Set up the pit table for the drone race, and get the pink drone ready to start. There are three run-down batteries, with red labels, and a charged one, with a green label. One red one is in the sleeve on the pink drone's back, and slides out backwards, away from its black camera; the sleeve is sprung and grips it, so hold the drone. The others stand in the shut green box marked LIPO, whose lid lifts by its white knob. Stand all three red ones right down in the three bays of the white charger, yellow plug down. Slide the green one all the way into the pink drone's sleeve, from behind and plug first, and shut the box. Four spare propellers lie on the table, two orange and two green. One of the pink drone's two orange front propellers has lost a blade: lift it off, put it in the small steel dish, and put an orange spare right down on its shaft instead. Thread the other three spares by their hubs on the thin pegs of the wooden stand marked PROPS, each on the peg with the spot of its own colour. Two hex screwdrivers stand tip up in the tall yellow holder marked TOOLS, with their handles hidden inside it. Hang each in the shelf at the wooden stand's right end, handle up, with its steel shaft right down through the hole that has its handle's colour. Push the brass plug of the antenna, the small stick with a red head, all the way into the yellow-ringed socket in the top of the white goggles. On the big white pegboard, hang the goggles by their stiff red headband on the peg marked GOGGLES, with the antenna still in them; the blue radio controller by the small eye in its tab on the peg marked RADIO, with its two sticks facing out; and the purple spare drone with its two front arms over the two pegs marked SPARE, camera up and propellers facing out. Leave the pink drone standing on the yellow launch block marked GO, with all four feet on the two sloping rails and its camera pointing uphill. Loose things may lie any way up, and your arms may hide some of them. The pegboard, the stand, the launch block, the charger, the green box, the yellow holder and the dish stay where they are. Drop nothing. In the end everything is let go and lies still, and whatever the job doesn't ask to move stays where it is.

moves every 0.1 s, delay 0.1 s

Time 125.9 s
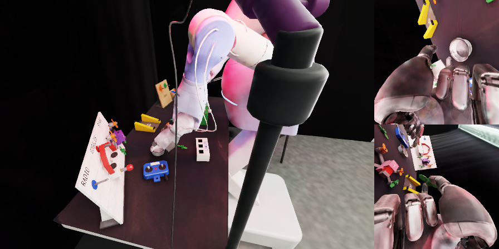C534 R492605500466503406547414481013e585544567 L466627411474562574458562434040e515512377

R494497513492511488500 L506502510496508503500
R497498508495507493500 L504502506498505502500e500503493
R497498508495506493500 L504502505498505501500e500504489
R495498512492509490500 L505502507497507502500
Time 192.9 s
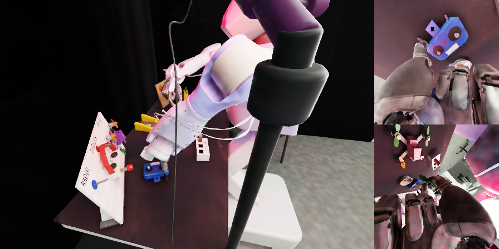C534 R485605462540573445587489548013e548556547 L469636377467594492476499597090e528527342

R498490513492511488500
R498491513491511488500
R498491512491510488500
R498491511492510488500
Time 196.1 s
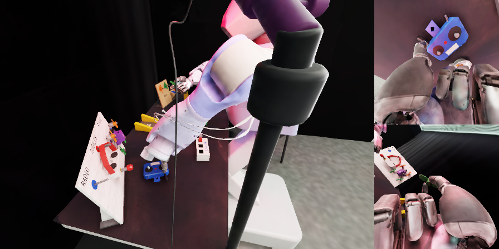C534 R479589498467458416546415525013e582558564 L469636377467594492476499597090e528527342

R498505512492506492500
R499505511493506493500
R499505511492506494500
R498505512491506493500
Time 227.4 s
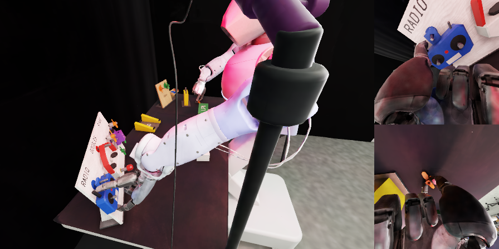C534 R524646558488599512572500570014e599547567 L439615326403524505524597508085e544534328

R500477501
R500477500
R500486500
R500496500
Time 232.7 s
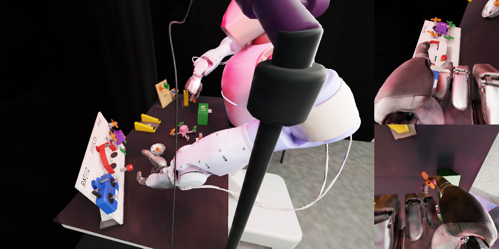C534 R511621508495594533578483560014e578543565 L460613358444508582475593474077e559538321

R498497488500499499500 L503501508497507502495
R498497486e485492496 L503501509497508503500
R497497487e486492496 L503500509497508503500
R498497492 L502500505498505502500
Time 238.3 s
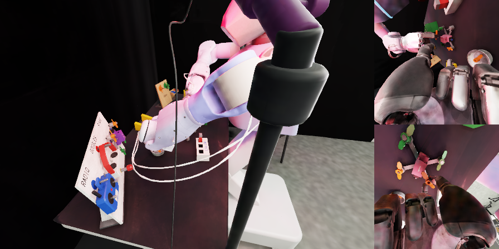C534 R501629443490598518567494574014e534551529 L477615405558555561421555526056e529534339

R498506493 L502500506498506502495e500505500
R499507492498498500500 L503501506498506502500
R499506492 L502501506498505502500
R499505494498499500500 L501500505498504502500
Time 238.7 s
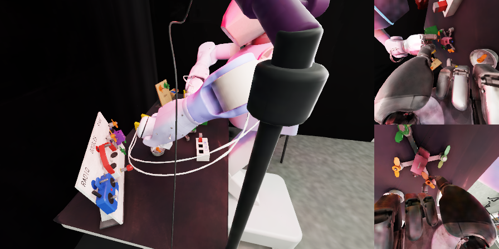C534 R500632439489598515565496576014e533552527 L479615408561558553422554531051e528535340

R499504494 L501499505499504502500
R499504495 L501500504499503502500
R499503495499499501500 L501500504499503501500
R499503496 L501500503499503501500
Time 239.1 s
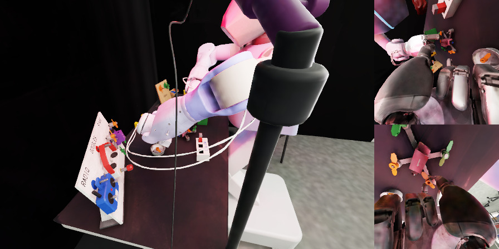C534 R500633438489598513565497576014e533554526 L479615409562560550422553534051e527535341

R500503496 L501500503499503501500e501505499
R499503496499499500500 L500500503499503501500e501506498
R499503496 L501501502499502501500
R499502496 L501500502499502501500
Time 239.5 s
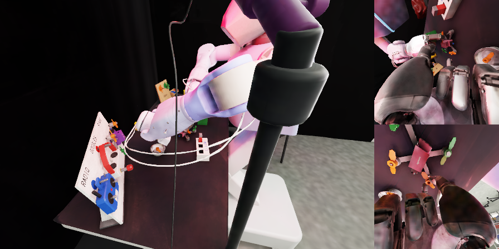C534 R500635436489599513564497577014e533555525 L480615411564562546423552537051e527536341

R499502496498500501500 L500501502499502501500
R500502496 L500500503499502501500
R500503497 L501500503499502502500
R499502497 L500500502499502502500
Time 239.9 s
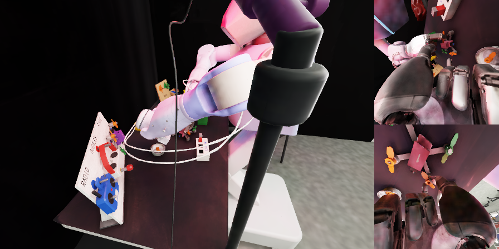C534 R500636435488599511564499577014e532555524 L480615412564563544423551539051e526535342

R499502497499499500500 L500500502499502501500
R499502496 L500500503499503501500
R499503496 L501500503499503501500e500506499
R500502497 L501500502e502506498
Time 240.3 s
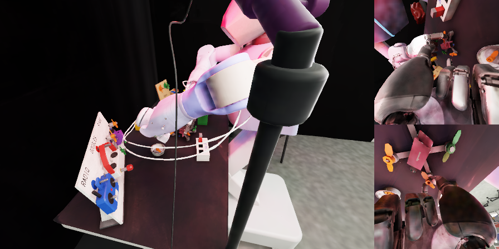C534 R499637434488599511564499577014e532556523 L480615413565565541424550541051e526535343

R500501498
hold
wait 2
R501500498498500501500
R502501497498501501500
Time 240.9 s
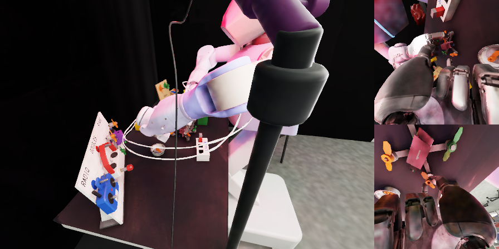C534 R499637433487599509564501577014e532557523 L481615413565565540424551541051e526537342

R501501498
R501501498
R500502499
R500503500
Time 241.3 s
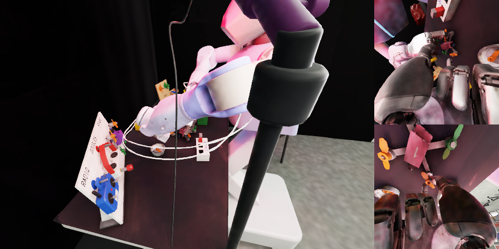C534 R500638432487599509564501577014e532557523 L481615413565565540424551541051e526537342

R500503500
R500504500
R499504500
R499503500
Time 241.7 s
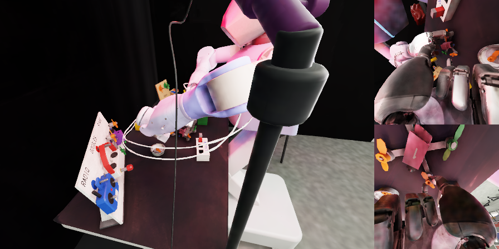C534 R500639433487599509564501577014e532558522 L481615413565565540424551541051e526537342

R500503499
R500504499
R500503500
R500502500
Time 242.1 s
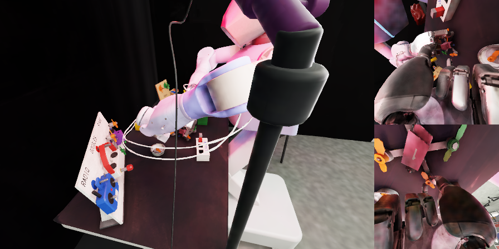C534 R500640433487599509564501577014e532559522 L481615413565565540424551541051e526537342

R500503500
R500504500
R500502499
hold
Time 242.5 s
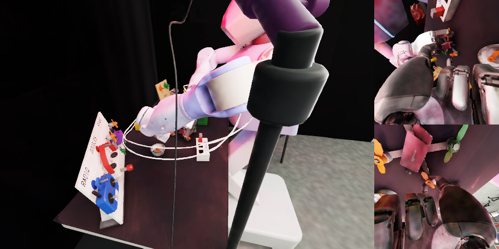C534 R500642432487599509564501577014e532559522 L481615413565565540424551541051e526537342

hold
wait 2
R500500500500501500518
R500500500500501500518
R500500500500500500510
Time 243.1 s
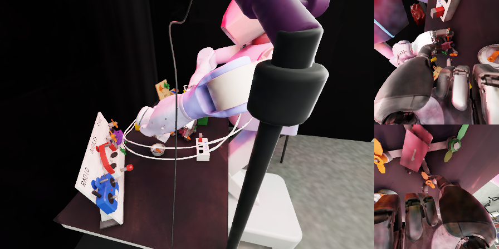C534 R500642432487599509565501576025e532559522 L481615413565565540424551541051e526537342

hold
hold
hold
R501494501 L501501503499501502500
R502488501 L502502505498501503500
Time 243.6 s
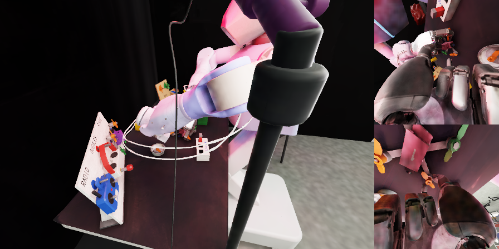C534 R500641432487599509564501577026e532559522 L481615414564566540424550541051e526536342

R501486501 L502502506498501504500
R502486501 L502503506498501504500
R501488501 L502502505499501503500
R503491504501497500500 L502502505499501503500
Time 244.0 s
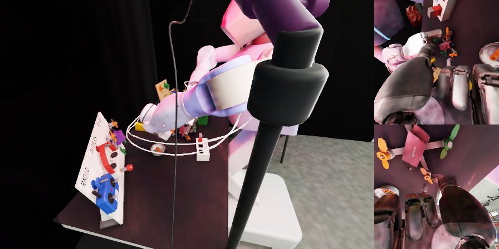C534 R501635433487599509564501577026e533556524 L482616416561570537422547541051e526536342

R506493508501496500500 L502502505498501504500
R507493510501496500500 L502502505498501504500
R506493511501496500500 L502503506498501504500
R506493510501496500500 L502503506498501504500
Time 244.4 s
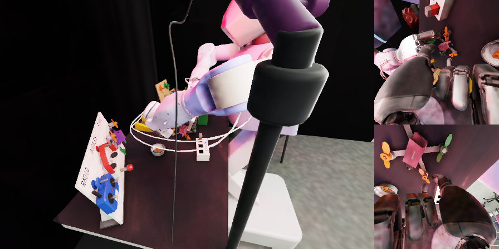C534 R503632436487599509559500581026e534553528 L483618418557575534419543540051e526535342

R507493510501496500500 L502502506498501503500
R507492510501496500500 L502502506498501503500
R506492510501496500500 L502502506499501504500
R503496506 L502501503
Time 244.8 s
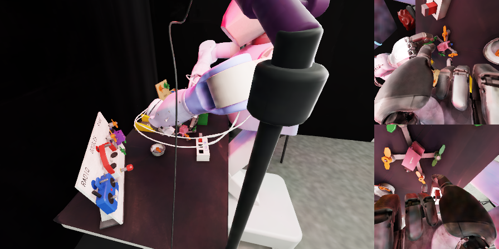C534 R506628441486598510554499584026e535549532 L484619421554578531418540541051e526535342

R504497506500497500500 L502502503499500502500
R507495509500495500500 L502503505498501503500
R507494510501495500500 L502502506498501504500
R507495510501496500500 L502502506498501504500
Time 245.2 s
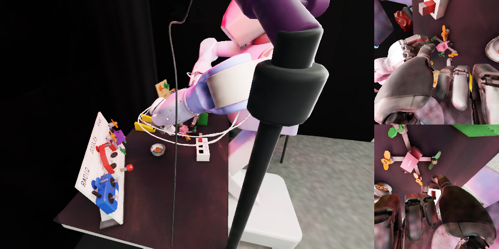C534 R509627444486598511549498587026e537546535 L484619423550581529416537540051e526535343

R507495511501496500500 L502503505498501504500
R507494511501495500500 L502503506498501504500
R507494510501495500500 L502502506499501503500
R507495510500496500500 L503502506499501503500
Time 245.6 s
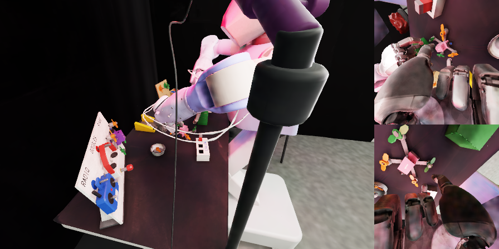C534 R512624449485598511543496590026e539543539 L485621426546585526415533541051e525535343

R504497506 L502502503
R504496506501497500506 L502502504499501503500
R506495509501495500506 L502502505498501504500
R507495511500496500500 L502502506498501503500
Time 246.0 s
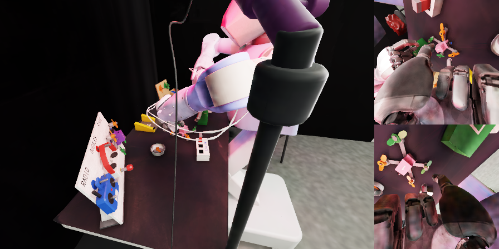C534 R514622453484598511538495592031e541540542 L486622428542587524414530541051e525534344

R507495511501496500500 L502502506498501503500
R507495510501495500500e506488506 L503503506498501504500
R507495510500495500500 L502503506498501504500
R507494511501496500500 L502502506498501504500
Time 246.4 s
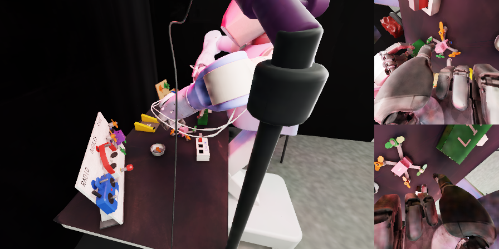C534 R517621457484598511532494595031e544537544 L487623430538590521413527541051e524534345

R507494511501496500500 L503502506499501504500
R504497506 L502501503
R505498506500497500500 L502502503499500502500
R507497509500496500500 L502503505498501503500
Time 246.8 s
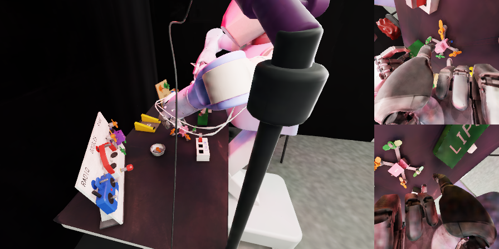C534 R520619461483598512527493596031e547534547 L488623432534592520412524541051e523534346

R507497511500496500500e508488505 L502503506498501504500
R508497511500496500500e507486504 L502503506498501504500
R508497511500496500500 L503503506498501503500
R508497511500496500500 L503503506498501503500
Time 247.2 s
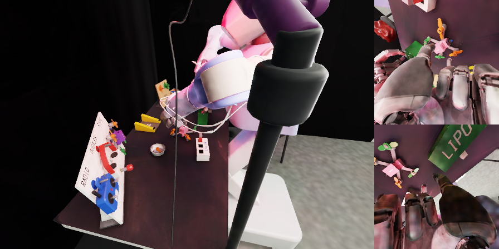C534 R523618466482598511521493598031e551529550 L489625434529595516411520542051e522534348

R508496511501497500500 L503503506498501504500
R507496511501497500500e507486503 L503502506498501504500
R504498506e502485498 L502501504
R505500505499498500500 L502502504499501502500
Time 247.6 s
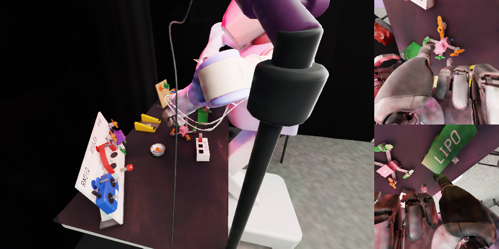C534 R526617470482598511517492598031e555527552 L490626437524596513411517542051e521534349

R508502509 L502503505499501503500
R508502511499498500500 L503503506498501504500
R508501511499497499500e507488502 L502503506498501504500
R508501511e506484499 L503503506498501504500
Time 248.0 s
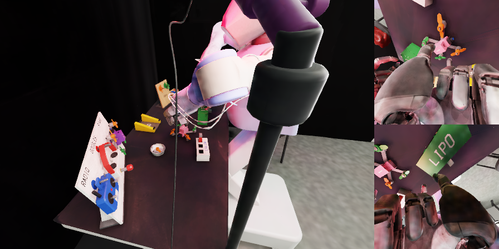C534 R529617475482598510514493599031e558525554 L491627439519598511411512543051e519534351

R508501510499498500500 L503503506498501504500
R508502510 L503502506499501503500
R508504510499499500500 L503502506499501503500
R508505510e504488499 L502503506498501504500
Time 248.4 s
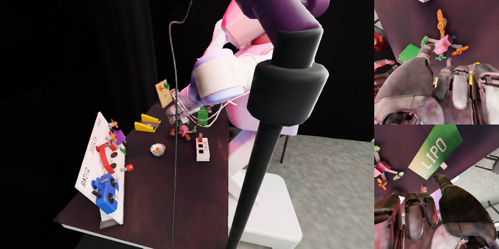C534 R532618478482598509512494599031e561522555 L492628441514599509411509544051e518535354

R508505509498499500500e502485496 L503503506498501504500
R507504508 L503503506498501503500
R506504507 L502502505498501503500
R506504507498500499500 L502502504499501503500
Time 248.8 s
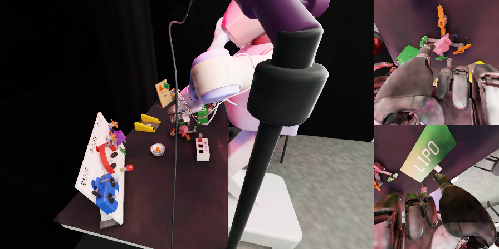C534 R535621482482598507512495599031e563518555 L492629443509599505411506545051e517535356

R505504506e500489496 L502502504
R504503505e496485492 L502502503499501502500
R504502505 L501502503
R504503505499499500500 L502501503499501501500
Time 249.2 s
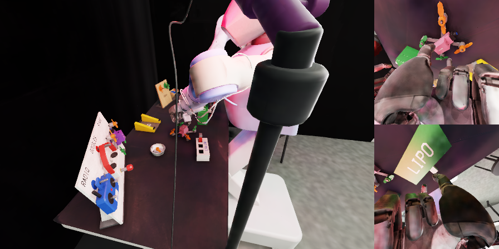C534 R538622485483598505511497599031e564516555 L493630445506600504411504546051e516535358

R503503504 L501501503499500502500
R503502503e496489493 L501501503
R502501502e493486490 L501501502
R502501502 L501501501499501501500
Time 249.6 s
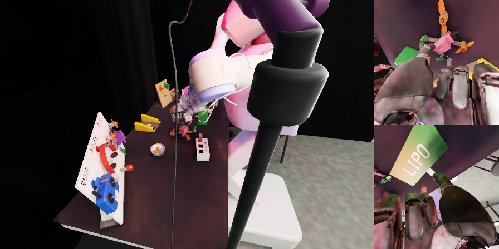C534 R538623486483598505511497599031e564515554 L494630446505600503411502546051e515536359

R502501502499500500500 L501501501
R502501502 L501501502
R502502502e494490492 L500501502499500501500
R502502502499500500500e492488489 Le498496506
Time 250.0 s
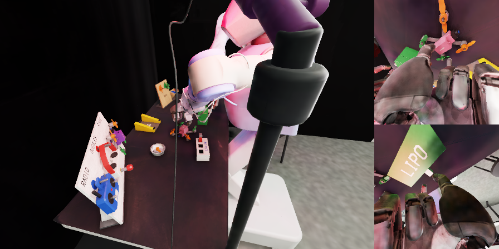C534 R539624488483598504511498599031e563513553 L494630446503600502411502546051e514535361

R503501502 L501500501500501501500e498495506
R502501502 L501500502500501502500
R502502502499500500500 L501501502
R502502502e494493492 L501501502
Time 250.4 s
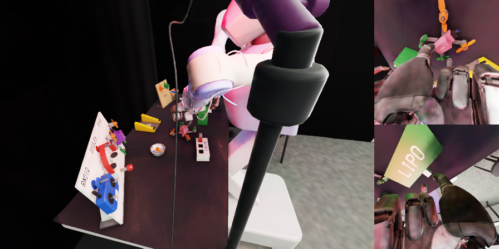C534 R540624488483598503511498599031e562510551 L494630447501600502412500547051e514534362

R502502502e492491490 L501501502499500501500
R502502503499500500500
R502501502 L501501501
Re496496495
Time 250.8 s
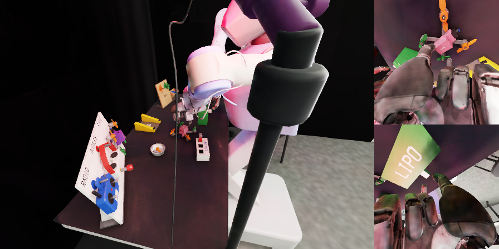C534 R541625490483598502511499599031e561509549 L494631448500600501412500547051e513535363

Re495495494
hold
hold
hold
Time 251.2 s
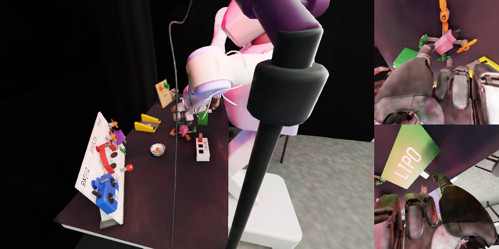C534 R541625489483598502511500599031e560508548 L494631448500600501412500547051e513535364

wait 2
L499506501
L499512502500501501500
L501509501
L501509501
L499511501
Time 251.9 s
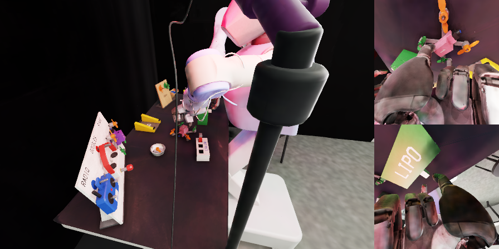C534 R541625489483598502511500599031e560508548 L494636448499600501412499548051e513538365

L500512500
L501511500
L501507500
L500504500
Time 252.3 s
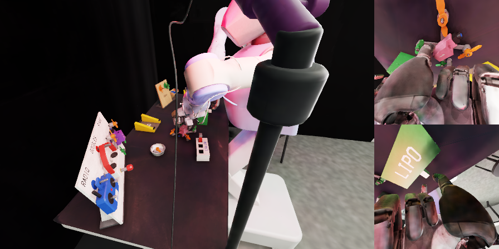C534 R541625489483598502511500599031e560508548 L494639448499600501412499548051e512540367

L500502500500500500483
L501501501500501500483
L500500501500501500495
L500500500
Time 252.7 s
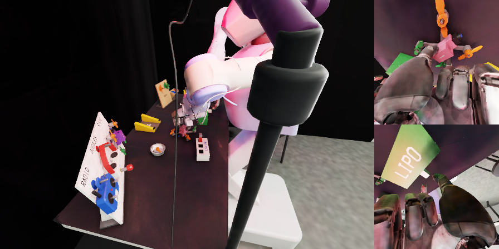C534 R541625489483598502511500599031e560508548 L494640448499600501412499548033e512540367

hold
hold
hold
L500500500500500500485
L500500500500500500485
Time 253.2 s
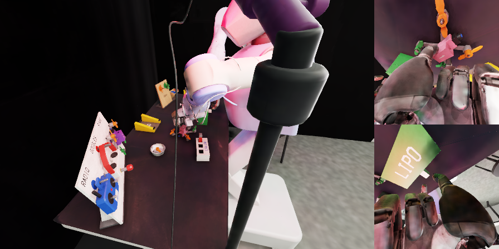C534 R541625489483598502511500599031e560508548 L494640448499600501412499548028e512540367

L500500500500500500494
L500500500500500500494
L500500500500500500494
L500490500500500500504
L500480500
